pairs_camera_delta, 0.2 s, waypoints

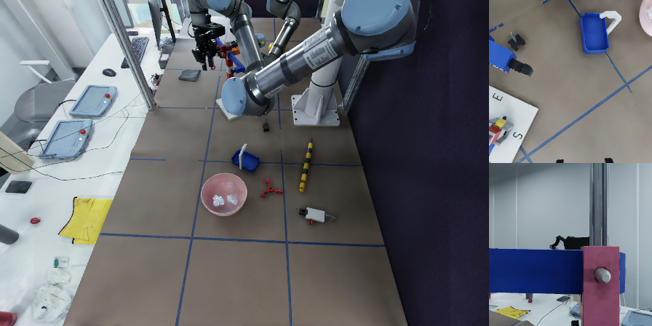R -180 -598 1329, -89 37 -26, -45 -73 51, 17. L -167 -440 1102, 6 73 68, -56 59 -59, 39. Camera 1016, -2 -58 -82

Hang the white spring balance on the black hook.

R: position x=+0 y=+0 z=+0 rotation rx=+0.1 ry=+0.0 rz=+0.0 grip=+1 | L: position x=+23 y=+107 z=+13 rotation rx=+1.7 ry=+15.1 rz=+11.7 grip=-1
